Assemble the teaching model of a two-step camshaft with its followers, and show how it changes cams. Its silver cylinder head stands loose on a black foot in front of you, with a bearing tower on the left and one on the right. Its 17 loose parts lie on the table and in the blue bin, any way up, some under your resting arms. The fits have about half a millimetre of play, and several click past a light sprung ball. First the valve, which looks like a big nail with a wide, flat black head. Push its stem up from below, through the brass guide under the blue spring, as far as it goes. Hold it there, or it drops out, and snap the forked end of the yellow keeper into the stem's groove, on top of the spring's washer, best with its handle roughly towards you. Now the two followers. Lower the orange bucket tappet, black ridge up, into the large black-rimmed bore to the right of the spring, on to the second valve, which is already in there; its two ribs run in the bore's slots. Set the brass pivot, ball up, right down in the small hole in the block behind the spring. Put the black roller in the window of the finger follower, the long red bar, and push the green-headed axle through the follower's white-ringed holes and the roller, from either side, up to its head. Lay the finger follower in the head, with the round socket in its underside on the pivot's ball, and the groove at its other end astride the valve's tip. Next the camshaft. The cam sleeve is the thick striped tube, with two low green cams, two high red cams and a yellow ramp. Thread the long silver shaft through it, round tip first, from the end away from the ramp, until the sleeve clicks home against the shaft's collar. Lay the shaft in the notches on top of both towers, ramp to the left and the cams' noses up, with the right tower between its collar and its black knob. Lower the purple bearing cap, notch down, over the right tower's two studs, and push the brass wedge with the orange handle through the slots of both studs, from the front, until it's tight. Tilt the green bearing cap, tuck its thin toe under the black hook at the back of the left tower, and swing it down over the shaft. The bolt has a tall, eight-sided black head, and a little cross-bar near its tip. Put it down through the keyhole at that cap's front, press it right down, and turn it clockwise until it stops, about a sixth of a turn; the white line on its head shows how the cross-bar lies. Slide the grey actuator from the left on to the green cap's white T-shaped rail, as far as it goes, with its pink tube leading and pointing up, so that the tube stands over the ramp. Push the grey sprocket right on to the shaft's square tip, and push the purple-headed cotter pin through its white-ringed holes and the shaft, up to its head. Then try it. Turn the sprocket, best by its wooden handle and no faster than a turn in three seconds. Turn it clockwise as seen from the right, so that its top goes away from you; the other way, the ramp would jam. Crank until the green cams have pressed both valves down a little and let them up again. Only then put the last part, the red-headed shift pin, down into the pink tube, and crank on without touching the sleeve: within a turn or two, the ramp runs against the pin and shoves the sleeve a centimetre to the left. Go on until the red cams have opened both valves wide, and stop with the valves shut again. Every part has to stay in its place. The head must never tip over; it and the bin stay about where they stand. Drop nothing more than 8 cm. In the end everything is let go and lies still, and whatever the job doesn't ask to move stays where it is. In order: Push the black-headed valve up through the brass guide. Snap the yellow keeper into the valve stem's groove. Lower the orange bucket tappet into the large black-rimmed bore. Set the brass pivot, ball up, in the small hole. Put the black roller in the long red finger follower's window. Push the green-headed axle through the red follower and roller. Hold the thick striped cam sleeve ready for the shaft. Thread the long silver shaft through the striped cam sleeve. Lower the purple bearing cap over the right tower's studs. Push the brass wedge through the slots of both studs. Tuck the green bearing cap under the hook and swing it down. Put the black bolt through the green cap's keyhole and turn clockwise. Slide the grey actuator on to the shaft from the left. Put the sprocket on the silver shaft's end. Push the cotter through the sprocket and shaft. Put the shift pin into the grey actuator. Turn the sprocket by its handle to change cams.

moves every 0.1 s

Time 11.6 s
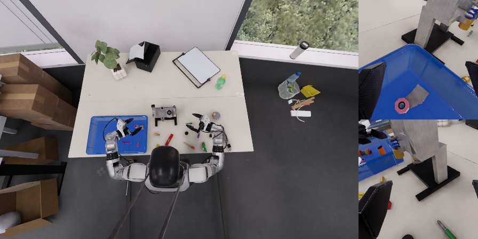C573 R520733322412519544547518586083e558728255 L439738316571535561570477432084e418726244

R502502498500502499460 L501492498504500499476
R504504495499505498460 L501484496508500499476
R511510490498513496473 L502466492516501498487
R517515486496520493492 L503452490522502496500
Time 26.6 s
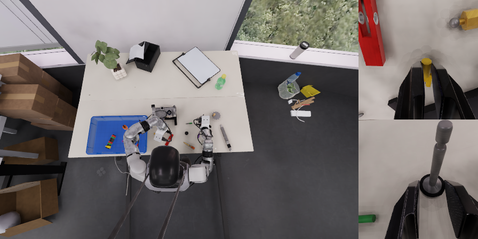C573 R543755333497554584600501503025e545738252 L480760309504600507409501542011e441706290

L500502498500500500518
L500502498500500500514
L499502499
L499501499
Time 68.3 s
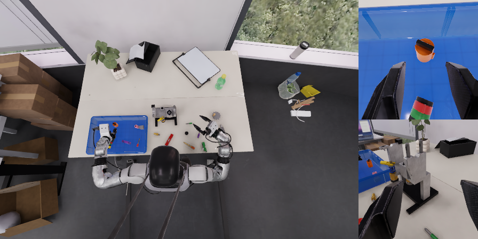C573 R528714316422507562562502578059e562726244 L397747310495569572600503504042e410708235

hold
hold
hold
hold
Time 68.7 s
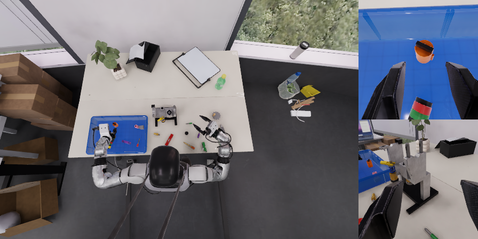C573 R528714316422507562562502578059e562726244 L397746311496569572600502504042e410708235

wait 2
L501505504
L501510509
L502514512499501501500
L501516512
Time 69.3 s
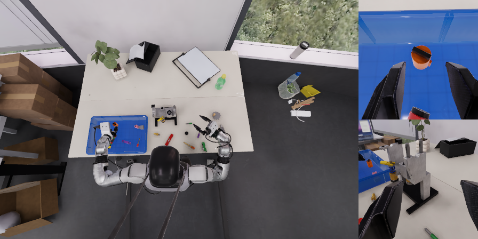C573 R528714316422507562562502578059e562726244 L398748314497569573600500504042e410709238

L500518511498501502500
L499518513
L499517510
L499516506
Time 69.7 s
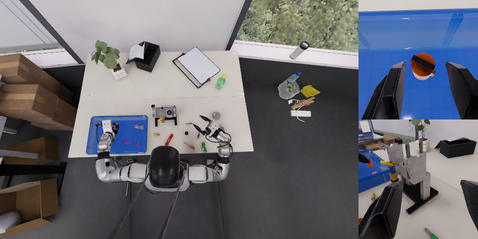C573 R528714316422507562562502578059e562726244 L398753318496569572600501504042e411712243

L500510503
L501505501
L502502501500501501470
L502501501500501501470
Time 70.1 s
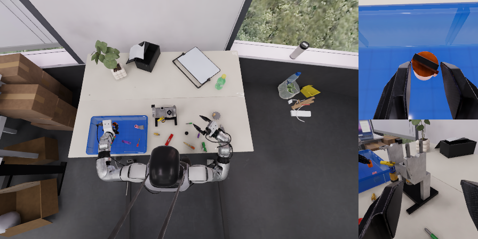C573 R528714316422507562562502578059e562726244 L397755319496570572600501504028e411713244

L502501501500501501482
L502501501500502500488
L502501501500501500488
L501501501500501500488
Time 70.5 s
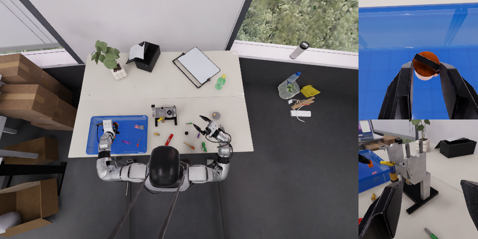C573 R528714316422507562562502578059e562726244 L398755319497569572600502503026e411713244

L500496500
L500491500
L500482500
L499474501
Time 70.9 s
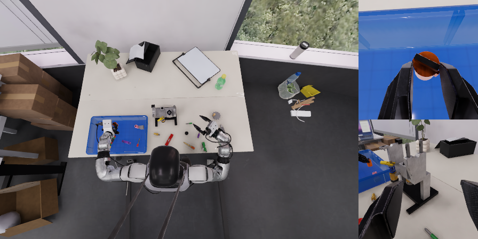C573 R528714316422507562562502578059e562726244 L397752318496570571600503502026e410711244

L500480502
L501489501
L500495502
L500495502
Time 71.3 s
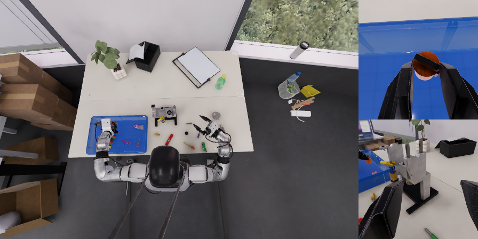C573 R528714316422507562562502578059e562726244 L398749319496570571600503502026e410710243

L499496501
L499496501
L499496501
L500498501
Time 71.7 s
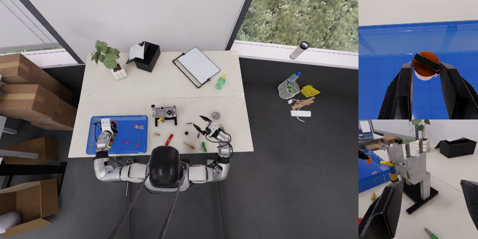C573 R528714316422507562562502578059e562726244 L398748319497570572600502503026e410709243

hold
hold
hold
L504490498501501497490
L508480497502502494490
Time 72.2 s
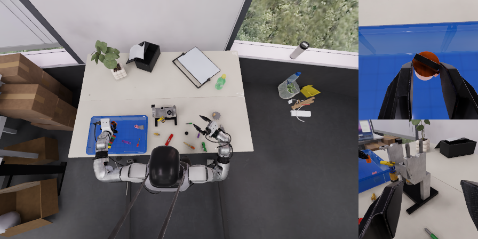C573 R528714316422507562562502578059e562726244 L398747318497570572600501503026e410708243

L523462502506506487490
L536449509510509480490
L547441517513512477490
L551442520512513476490
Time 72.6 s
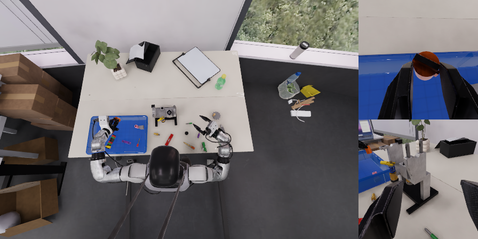C573 R528714316422507562562502578059e562726244 L409730322519559578598480492026e409705243

L555445524512515479490
L556450523510516481490
L554461521506515485490
L552469519504514488490
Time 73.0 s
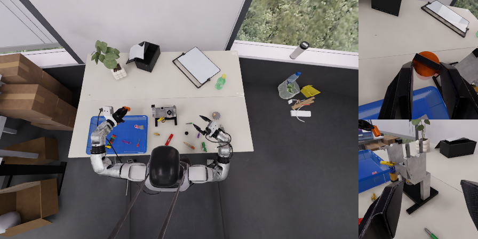C573 R528714316422507562562502578059e562726244 L429709331545541580588464469026e409702252

L551479517501514491490
L551484515501515494490e510505536
L556487513500516498490e514506540
L560492512499517502490
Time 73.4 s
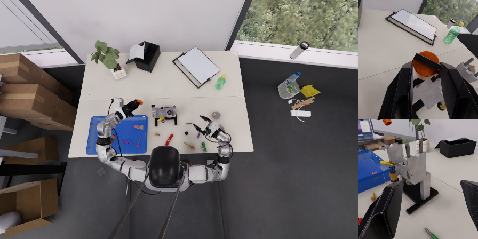C573 R528714316422507562562502578059e562726244 L446700336561532572578459452026e412702263

L566499507499519509490
L572506503499521513490
L573519494499522521490
L571529487500523527490
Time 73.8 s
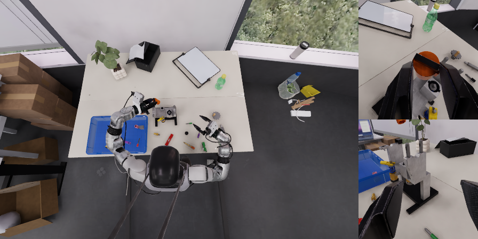C573 R528714316422507562562502578059e562726244 L474699336574541553566471431026e422700279

L554541483501520533490
L542547481502517535490
L522541486503511529490
L512532491503507522490
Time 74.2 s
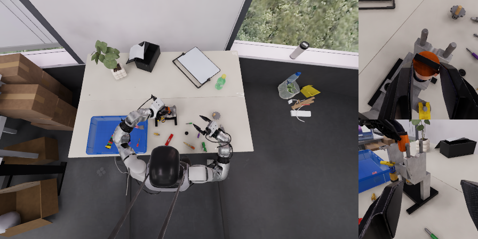C573 R528714316422507562562502578059e562726244 L487713329564565541557494418026e429698285

L503517498503503513490
L504506500502502506490
L503499501502501502490
L503497501
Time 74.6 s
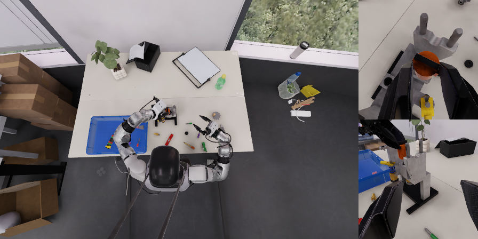C573 R528714316422507562562502578059e562726244 L487716329560569540557499418026e430698286

L504497501
L504497501
L502498501
hold
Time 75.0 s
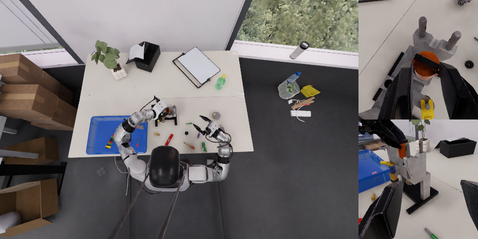C573 R528714316422507562562502578059e562726244 L488716329560569541556500417026e430698286

hold
hold
L503502502500500501490
L505504504500499502490
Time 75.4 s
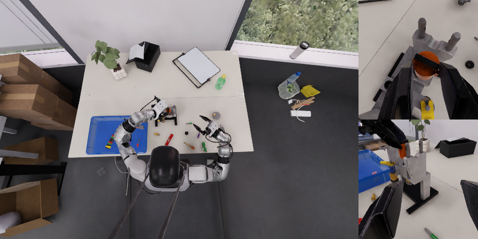C573 R528714316422507562562502578059e562726244 L489716329559569541556501417026e431698286

L503506504
L500507503
L498507502
L499508501
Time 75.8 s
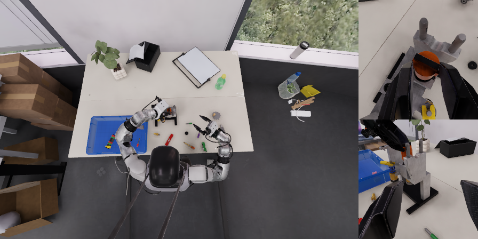C573 R528714316422507562562502578059e562726244 L489718330558570541557502418026e432699287

L500506500
L500503500
hold
hold
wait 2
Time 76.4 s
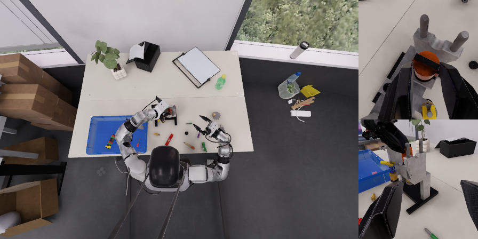C573 R528714316422507562562502578059e562726244 L489719330558570541557502418026e432699287

hold
L499502500500499500490
L499502500
L500502500
